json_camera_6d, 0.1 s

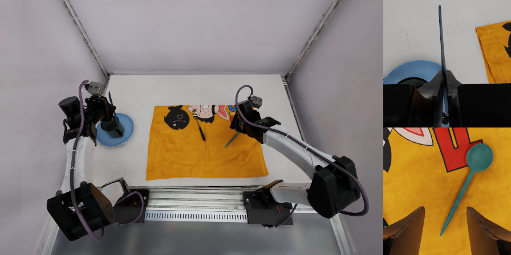R 220 -11 839, 10 -23 97, 94 33 -2, 45. L -339 -89 773, 20 -61 76, 98 17 -13, 4. Camera 850, 0 -49 -87
{"right": {"position": [0.220, -0.011, 0.839], "rotation": [0.316, -0.915, -0.249, 0.944, 0.330, -0.015], "gripper": 0.045}, "left": {"position": [-0.339, -0.089, 0.773], "rotation": [0.048, -0.773, -0.633, 0.978, 0.166, -0.128], "gripper": 0.004}}

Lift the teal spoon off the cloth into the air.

{"right": {"position": [0.238, -0.005, 0.843], "rotation": [0.353, -0.906, -0.232, 0.919, 0.383, -0.098], "gripper": 0.045}, "left": {"position": [-0.345, -0.086, 0.773], "rotation": [0.061, -0.781, -0.621, 0.972, 0.188, -0.141], "gripper": 0.000}}
